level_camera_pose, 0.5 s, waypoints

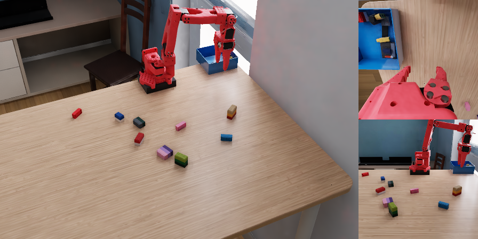R 128 787 1216, -12 99 -3, 38 2 -93, 42. Camera 857, 0 64 77, 100 0 0
R532697554488599497538502407042

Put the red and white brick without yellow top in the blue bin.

R512696511496600504502504400043
